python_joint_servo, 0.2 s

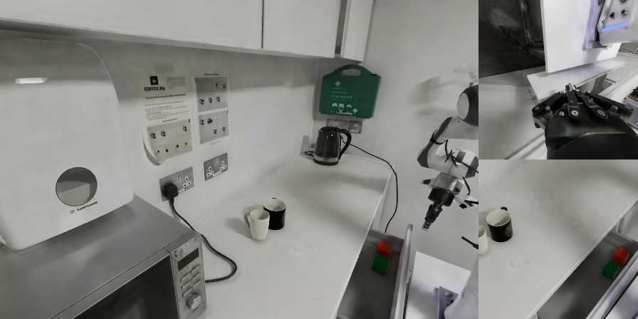R joints -10 11 -65 -141 28 111 -93, 152 -308 -21, 16 53 -83, -2 84 54, 0. Camera 238 785 585, 60 -72 -35, -77 -63 -1
arm.servo_j([-0.174, 0.192, -1.126, -2.462, 0.494, 1.945, -1.622])
arm.gripper.move(0.000)

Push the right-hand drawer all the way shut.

arm.servo_j([-0.297, 0.405, -0.989, -2.425, 0.638, 1.929, -1.769])
